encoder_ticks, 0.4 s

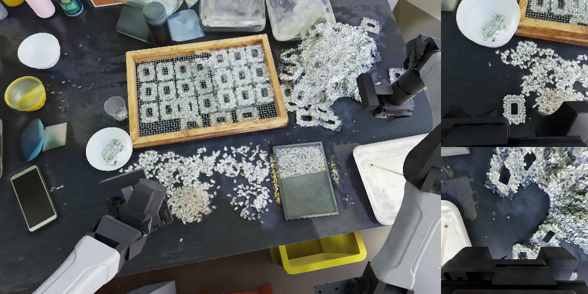R joints -25 143 129 -79 -5 -107, 425 -538 18, -1 10 -100, 99 -14 -3, 32. L joints -36 90 48 -28 -20 -41, 259 160 14, 46 10 -88, 16 -99 -2, 74. Camera 144 -8 763, 34 -5 -94, -18 -98 -1
1760,3679,3520,1149,1993,826,32,1644,3074,2594,1733,1815,1585,74

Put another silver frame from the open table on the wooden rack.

1760,3681,3494,1174,1993,820,32,1645,3076,2591,1748,1816,1585,74
